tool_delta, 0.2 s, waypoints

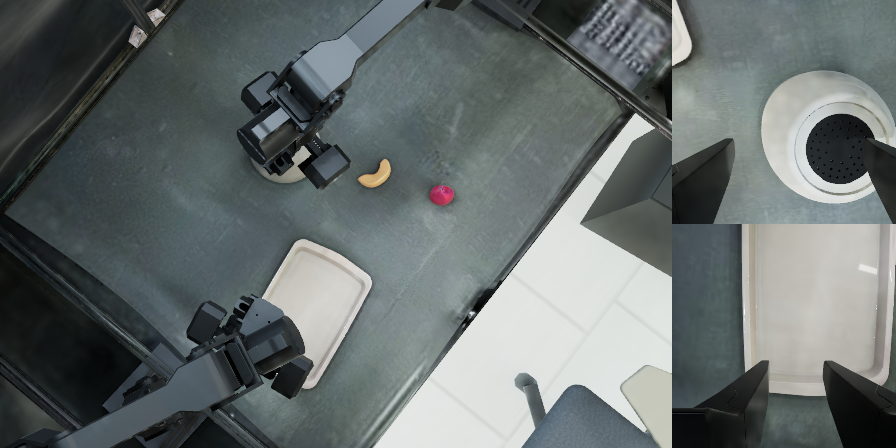R -120 1290 -43, 16 97 20, 86 -4 -50, 28. L -77 1259 253, -21 97 -15, -65 -2 76, 67. Camera 1410, 0 99 10, 100 0 0

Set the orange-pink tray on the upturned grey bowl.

R500500500500500500499 L517445506504511490489
